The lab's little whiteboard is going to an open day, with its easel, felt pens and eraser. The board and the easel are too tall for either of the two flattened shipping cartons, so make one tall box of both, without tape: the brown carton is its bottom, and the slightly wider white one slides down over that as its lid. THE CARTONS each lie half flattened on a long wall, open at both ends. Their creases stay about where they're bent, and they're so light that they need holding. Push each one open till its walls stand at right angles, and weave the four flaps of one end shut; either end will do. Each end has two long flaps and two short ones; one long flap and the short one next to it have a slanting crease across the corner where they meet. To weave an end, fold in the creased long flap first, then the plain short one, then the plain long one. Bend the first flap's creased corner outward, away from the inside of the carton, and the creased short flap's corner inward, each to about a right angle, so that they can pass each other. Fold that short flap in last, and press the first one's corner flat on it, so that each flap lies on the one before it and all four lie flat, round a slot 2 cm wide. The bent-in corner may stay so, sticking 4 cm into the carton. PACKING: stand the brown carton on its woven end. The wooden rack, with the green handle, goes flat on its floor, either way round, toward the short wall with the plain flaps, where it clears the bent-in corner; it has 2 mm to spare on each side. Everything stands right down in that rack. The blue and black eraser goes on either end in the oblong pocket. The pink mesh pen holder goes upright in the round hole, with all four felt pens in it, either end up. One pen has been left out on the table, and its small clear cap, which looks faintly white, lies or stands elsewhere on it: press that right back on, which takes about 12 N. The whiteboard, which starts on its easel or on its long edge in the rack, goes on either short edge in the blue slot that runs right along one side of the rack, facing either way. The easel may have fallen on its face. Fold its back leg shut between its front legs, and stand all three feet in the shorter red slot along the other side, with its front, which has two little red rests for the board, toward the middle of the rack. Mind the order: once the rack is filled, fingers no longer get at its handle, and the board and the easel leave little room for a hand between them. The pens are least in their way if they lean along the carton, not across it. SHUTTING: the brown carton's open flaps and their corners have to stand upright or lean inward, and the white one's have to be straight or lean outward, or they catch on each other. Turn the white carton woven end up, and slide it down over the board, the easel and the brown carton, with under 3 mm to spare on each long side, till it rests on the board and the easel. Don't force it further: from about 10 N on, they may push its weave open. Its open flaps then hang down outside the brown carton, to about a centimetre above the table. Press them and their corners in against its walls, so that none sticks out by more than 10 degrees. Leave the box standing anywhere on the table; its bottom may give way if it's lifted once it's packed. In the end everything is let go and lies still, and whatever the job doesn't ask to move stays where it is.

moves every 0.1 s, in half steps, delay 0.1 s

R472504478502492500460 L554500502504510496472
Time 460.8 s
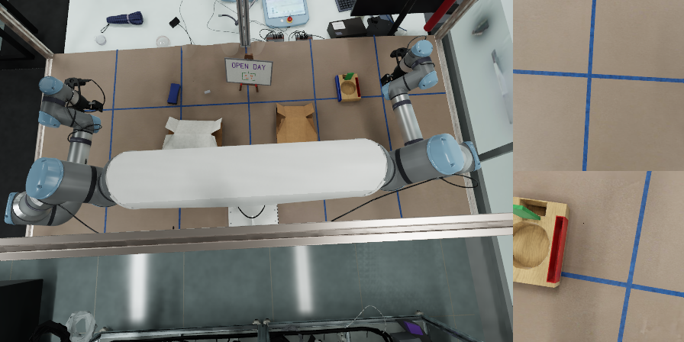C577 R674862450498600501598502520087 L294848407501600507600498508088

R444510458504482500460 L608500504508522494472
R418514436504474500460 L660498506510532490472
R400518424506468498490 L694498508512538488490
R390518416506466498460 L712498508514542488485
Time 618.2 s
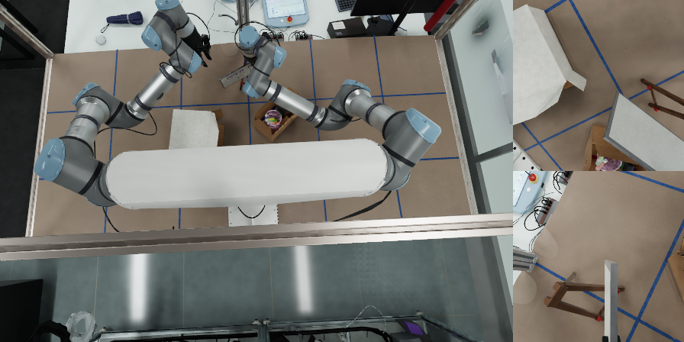C577 R493822459501595532555526421006 L445795441530594484546500589036

R452474446562410490494
R450482446562410490494
R450488444562410490494
R450490444562410490494
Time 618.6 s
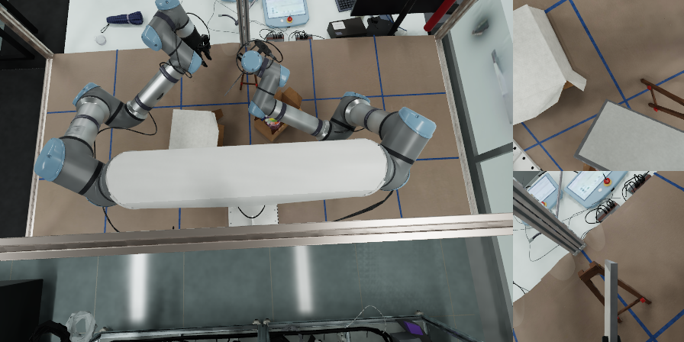C577 R487820453489584554580539455006 L445795441530594484546500589036

R450492442564410490494
R450492442564412490494
R452492440564412490494
R452492440562412490494
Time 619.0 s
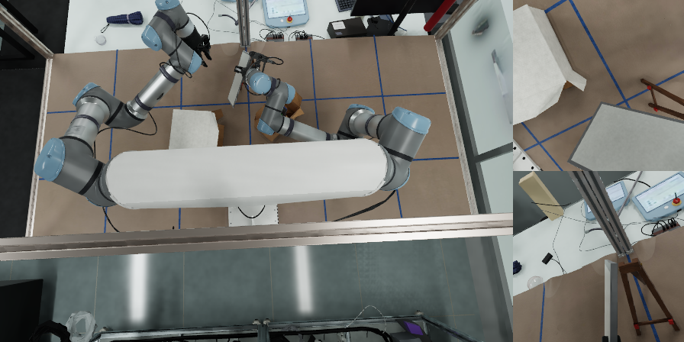C577 R482819447470569566591541499006 L445795441530594484546500589036

R452492438562410490494
R452492438562410490494
R452494438562410490494
R454496438562410490494
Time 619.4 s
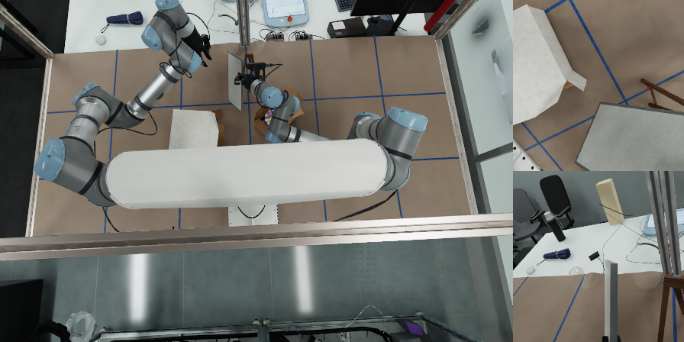C577 R476818440448553566585532542006 L445795441530594484546500589036

R454496436564410490494
R454496436564410492494 L508526496
R454496436564410492494 L518554492
R466496452548432494494 L526580486
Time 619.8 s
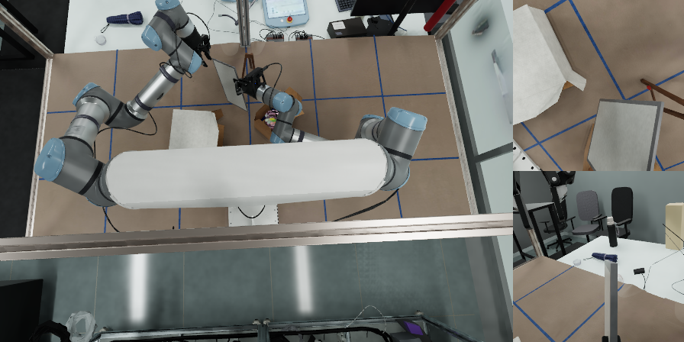C577 R471818433427541554564513576006 L445796441530594484546500589036

R478496466534452496494 L530598482
R488498480520472498494 L534606480
R494498490510486500494 L534610478
R496498494504494500494 L526586482
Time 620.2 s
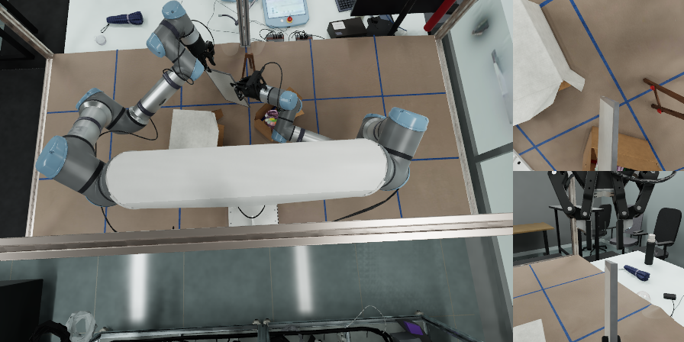C577 R469818429418535545548500588006 L449807439530594484546500589036

R496498496 L518562488
R496498498 L510538492
L504522496
L502512496
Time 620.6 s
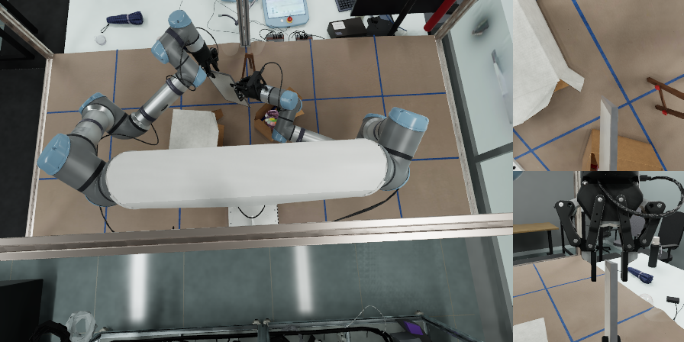C577 R468818429417535544547500588006 L451814438530594484546500589036

L500508498
L500506498
hold
hold
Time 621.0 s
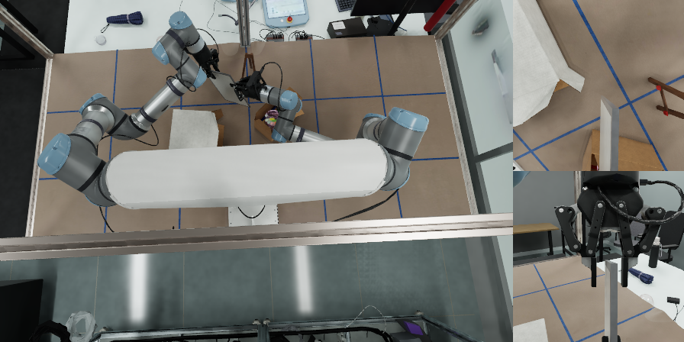C577 R468818429417535544547500588006 L451815438530594484546500589036

hold
hold
hold
L500498500500500500464
L500498500500500500464
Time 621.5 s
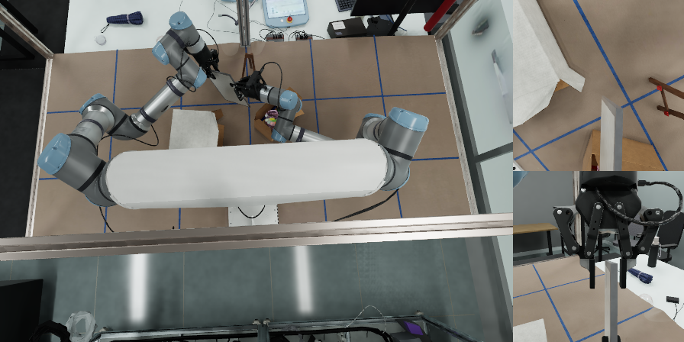C577 R468818429417535544547500588006 L451815437530594484546500589036

L500498500500500500464
hold
L500498500500500500477
L500498500500500500492
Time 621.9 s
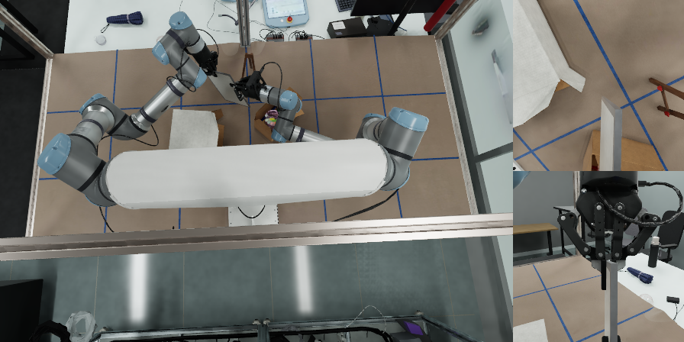C577 R468818429417535544547500588006 L451816437530594484546501589006

L500498500500500500494
L500498502500500500494
L500498502500500500494
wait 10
R502500500500500500525
R502500500500500500525
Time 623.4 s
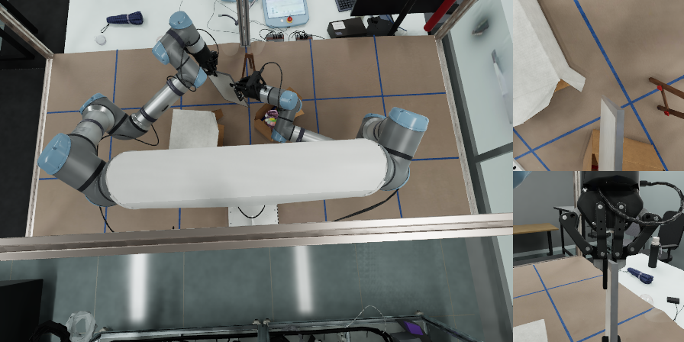C577 R468818429417535544547500588006 L451815437530594483546501589006

R502500500500500500525
R500500500500500500525
R500500502500500500521
hold
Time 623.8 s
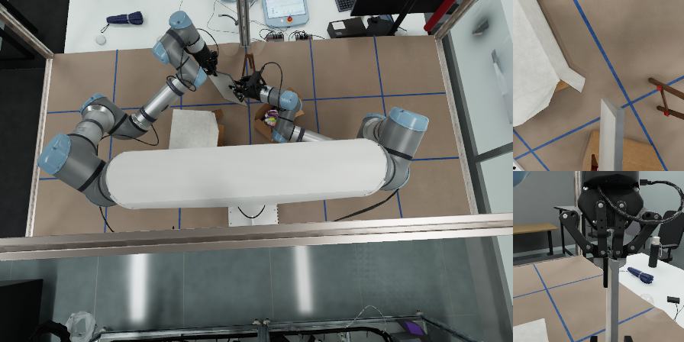C577 R468818429417535544547500588031 L451815438530594484546501589006

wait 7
R536486480
R572472462
R620474470496496486500
R656484484492492472500
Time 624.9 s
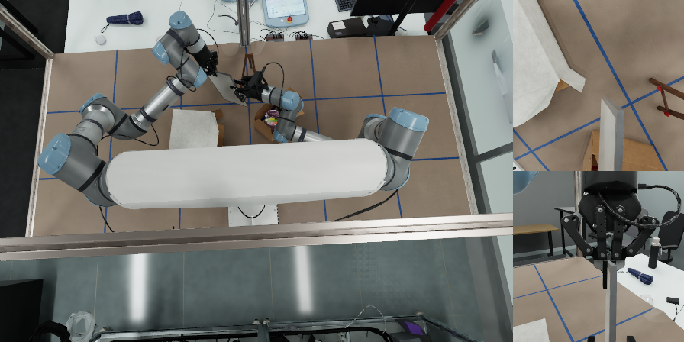C577 R473816427417535544547500588031 L451815438530594484546501589006

R680504516486486452500
R694522542482482438500
R704536560478480428500
R710542572476478422500
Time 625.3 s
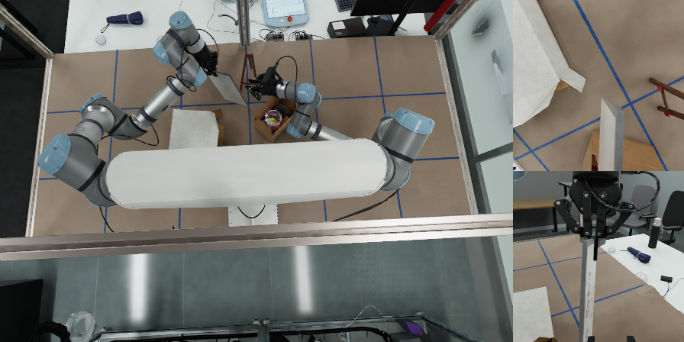C577 R494816429424553537541496591031 L451815438530594484546501589006

R712544578474478418500 L534460490500480506494
R714544580472476418500 L568420480498460512494
R714544582472476418500 L606394470498438518494
R712542582472476418500 L632380462496422522494
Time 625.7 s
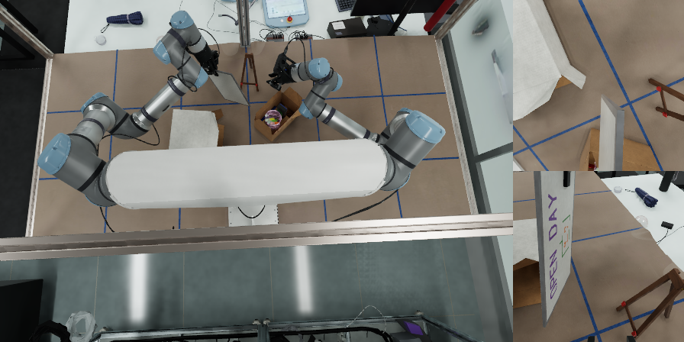C577 R519823439445580524530492595031 L455810436529595486537502593006

R712542582472476420500 L650404456496410524494
R712540582472476420500 L660430452496402526494
R712540580472476420500 L666458450496398526494
R712540580472476418500 L670476448498394528494
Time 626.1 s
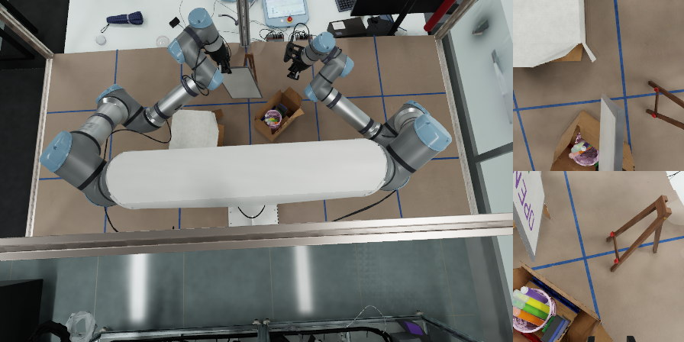C577 R544828450474596510518495598031 L473799431522597494500506600006

R662530558478482438500 L670498448498394528494
R612518538484488456500 L670512448498394528494
R564508518490494476500 L670534446496394528494
R532504508496496488500 L672552446496394528494
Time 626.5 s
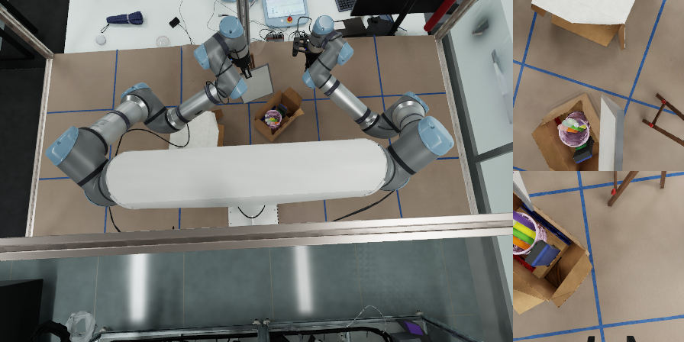C577 R562831457498600501510500599031 L494800425512599500457505590006

R516502502498498494500 L630546458498418522494
R508502500 L590534470498444516494
L552520482500468508494
L526510492500484504494
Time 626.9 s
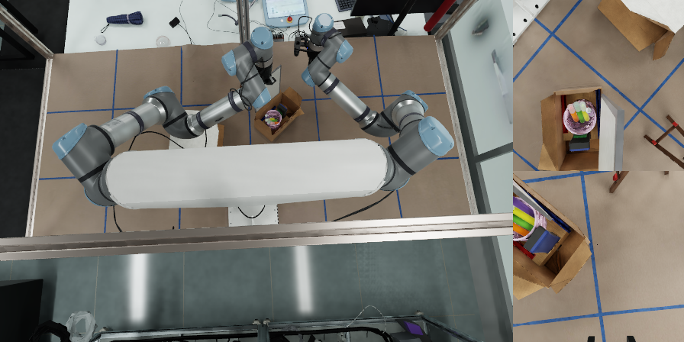C577 R564832457500600500509500600031 L508805420503600501430501571006

L512504496500492502494
L506502498
hold
hold
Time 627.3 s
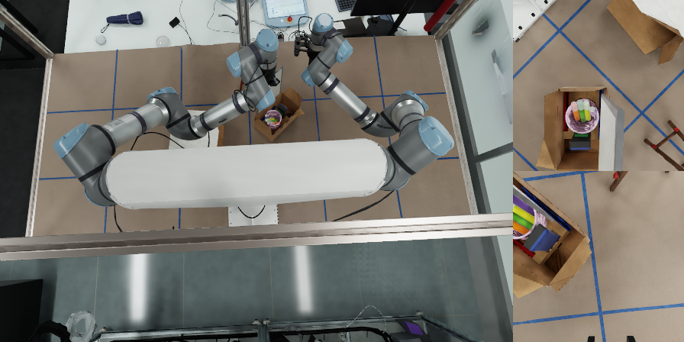C577 R565832457501600500509500600031 L510806420502600501427500569006

hold
hold
hold
hold
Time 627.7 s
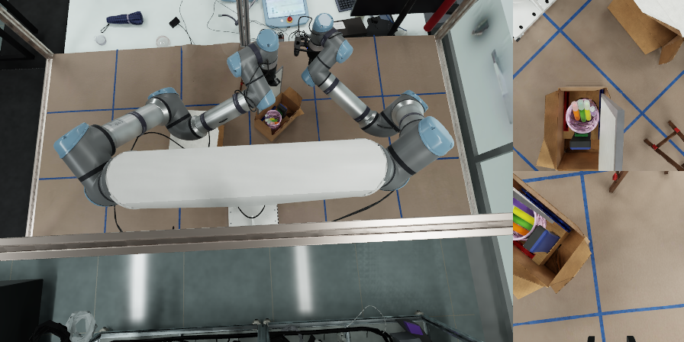C577 R564832457500600500509500600031 L510806420502600501427500569006

hold
hold
hold
hold
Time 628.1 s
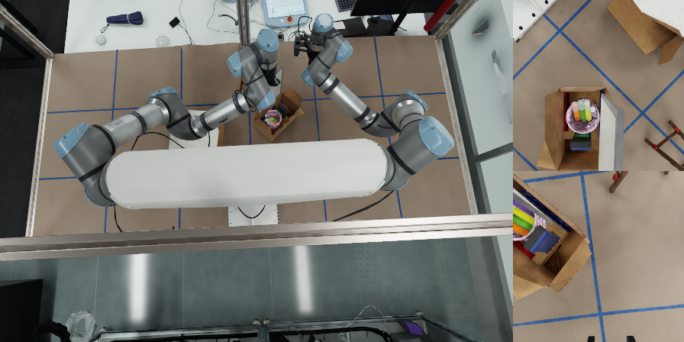C577 R564832457500600500509500600031 L510806420502600501428500569006

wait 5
L498524500
L496550498502496502494
L494576500
L496598500
L496612500
L496622500
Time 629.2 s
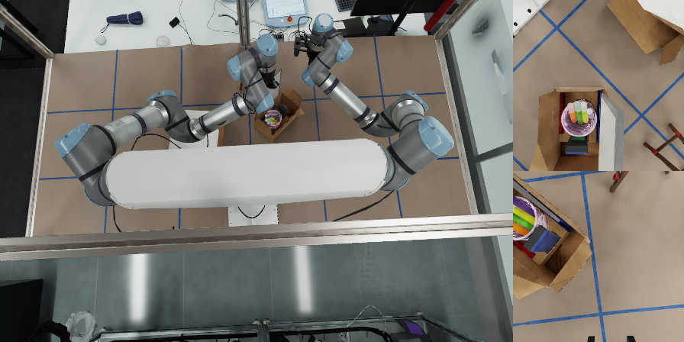C577 R564832457500600500509500600031 L509815420501600502427499568006

L498628500
L500628498
L502620496
L502614496
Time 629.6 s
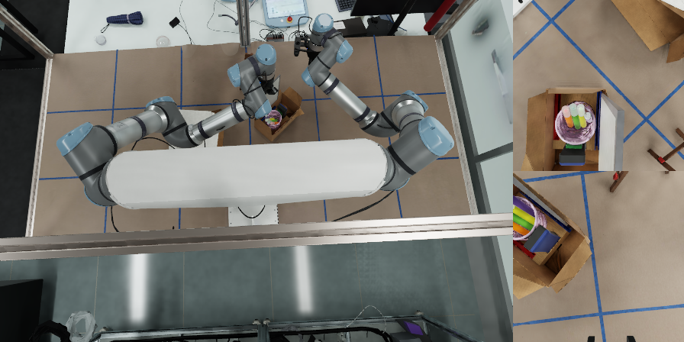C577 R564832457500600500509500600031 L508829420501600502426499568006

L502584496
L502558496
L502534496
L502518496
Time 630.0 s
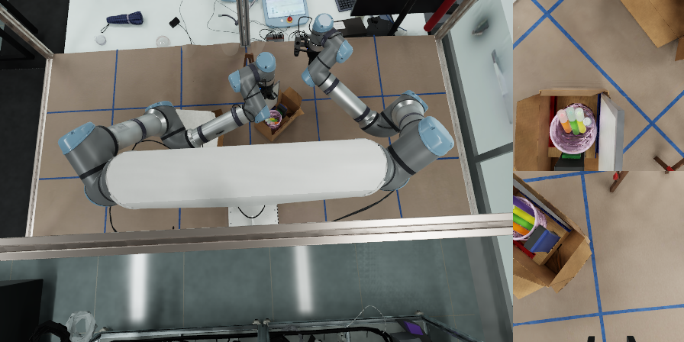C577 R564832457500600500509500600031 L509839420501600502426499568006

L502508498
hold
hold
L500494500
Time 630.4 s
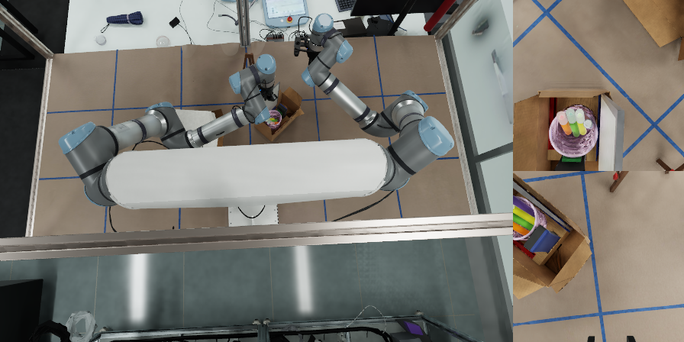C577 R564832457500600500509500600031 L509841420501600502426499568006

L500494500
L500494500
L502494500
L502494500
L502494502
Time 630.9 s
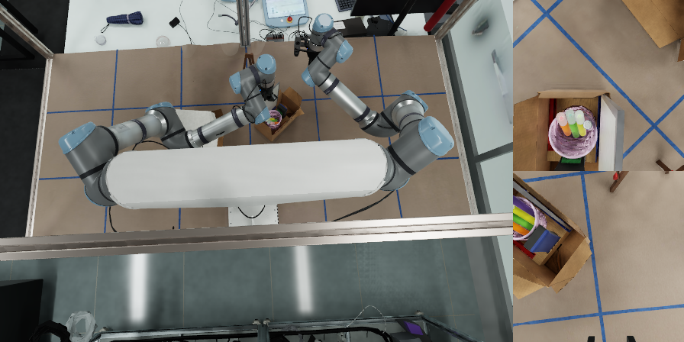C577 R564832457500600500509500600031 L509841419500600502426499568006

L502496502
hold
hold
hold
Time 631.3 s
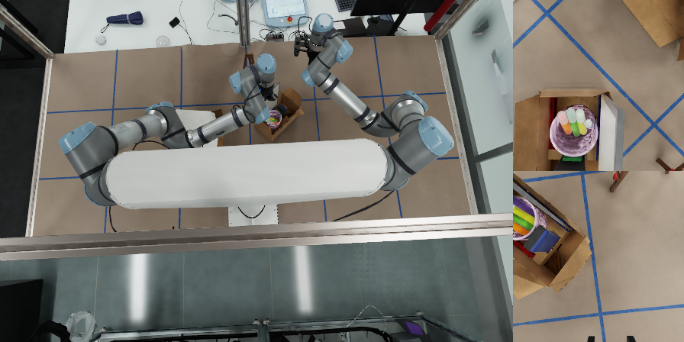C577 R564832457500600500509500600031 L509840420501600502427499568006

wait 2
L500504500
L500506500
L500508500
L500510500
L500512500
L500512498
L500514498
L500514498
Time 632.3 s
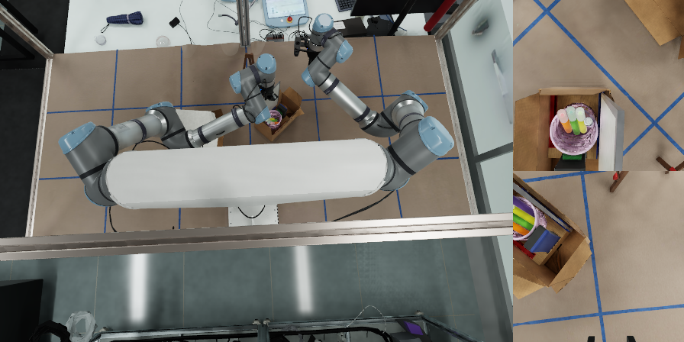C577 R564832457500600500509500600031 L509840420501600503427499568006

L498514498
L498514498
L498514498
L500514498
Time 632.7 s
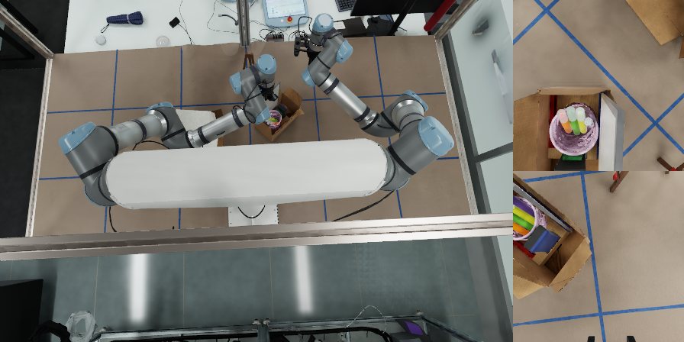C577 R564832457500600500509500600031 L510841420501600503427499568006

L500514498
L500512498
L498510498
L498510498
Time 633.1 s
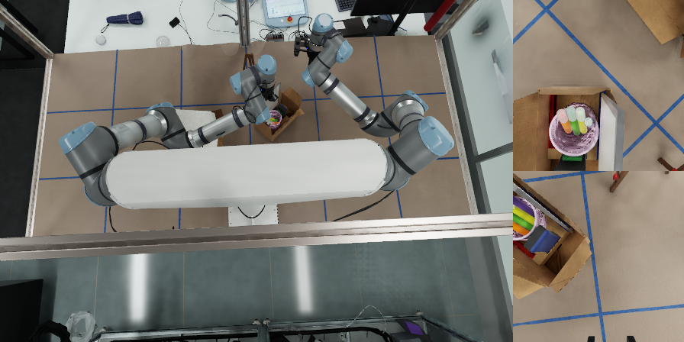C577 R564832457500600500509500600031 L510842420501600503427499568006

L498508498
L498506498
L498504498
hold
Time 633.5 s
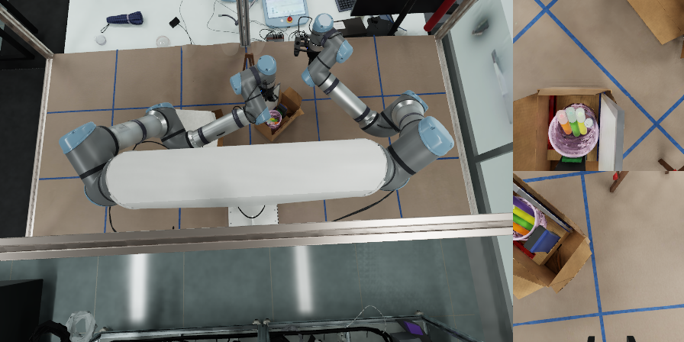C577 R564832457500600500509500600031 L510843420501600502426499568006

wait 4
L498498500
L496498500
L498506502
L500512504
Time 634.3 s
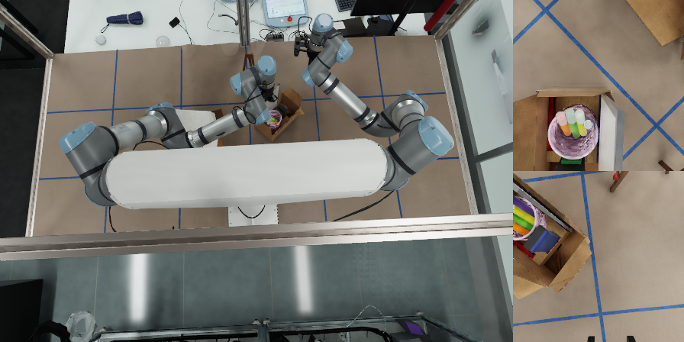C577 R564832457500600500509500600031 L509843420501600502426499568006

L504520506498498502494
L506526510
L510530512494498504494
L514530512494500506494
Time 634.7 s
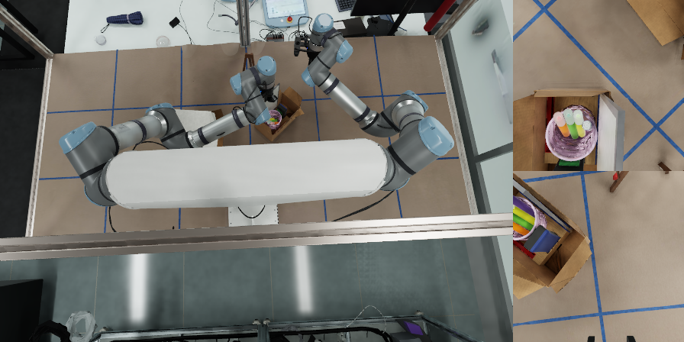C577 R564832457500600500509500600031 L509846421500600501426499567006

L514526510494500504494
L512522508
L508516504
L506510502
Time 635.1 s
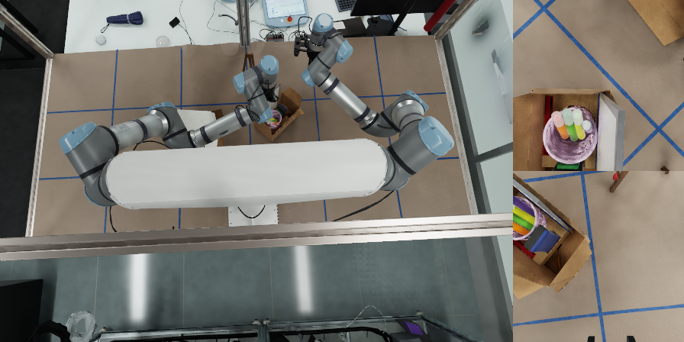C577 R564832457500600500509500600031 L510849422498600499426499567006

L506504500
L504502500
L504500500
L504498500
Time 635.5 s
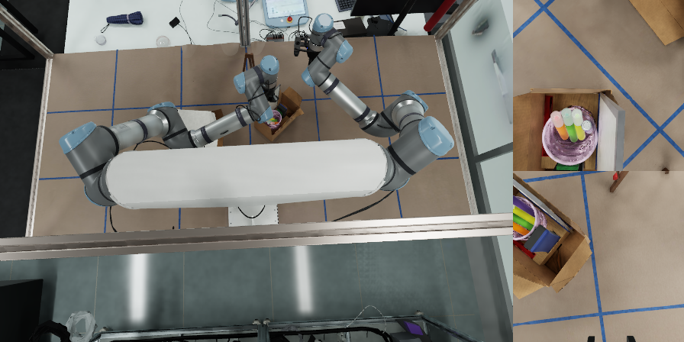C577 R564832457500600500509500600031 L510850422498600499426499567006

hold
hold
hold
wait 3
R500500500500500500519 L500500500500500500516
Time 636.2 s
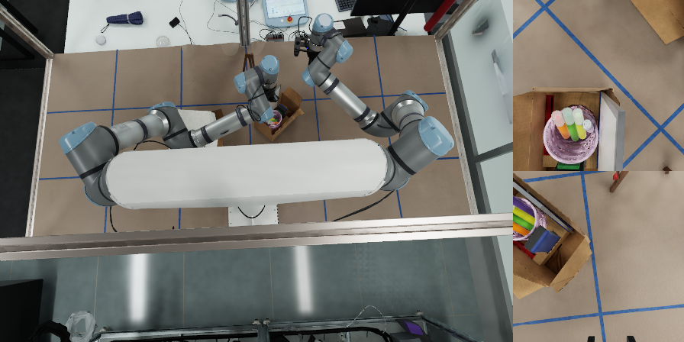C577 R564832457500600500509500600031 L511850422498600499426499567006

R500500500500500500519 L500500500500500500516
R500500500500500500519 L500500500500500500516
R500500500500500500519 L500500500500500500516
R500500500500500500511 L498500500500500500509
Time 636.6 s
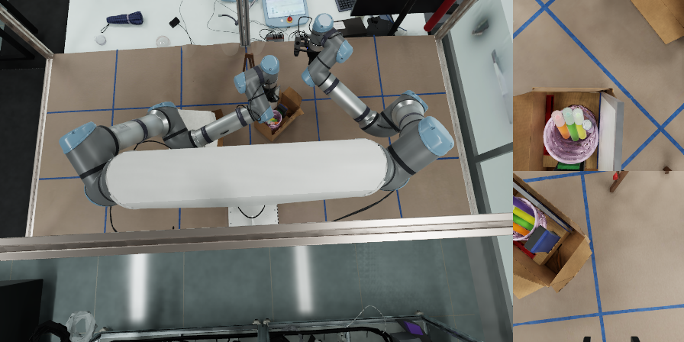C577 R564832457500600500509500600051 L511850422498600499426499567022

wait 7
L500464502
L500424502
L476398508502522492500
L454380514502544482500
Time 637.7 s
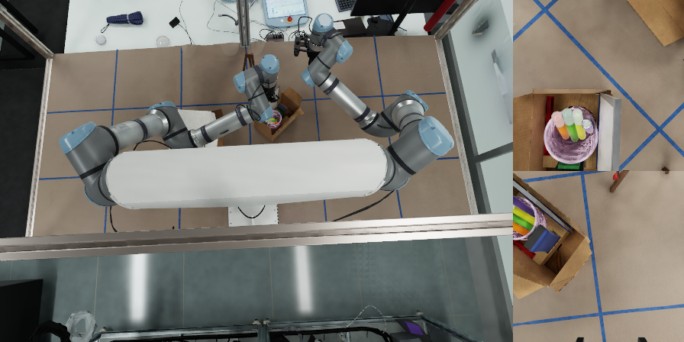C577 R564832457500600500509500600050 L510845422498600499426499568022

R450506522496500500500 L424392518502568472500
R398510542494500500500 L402412522502584466500
R350518562490500502500 L388438522504592462500
R316522572490500502500 L382456522504598458500
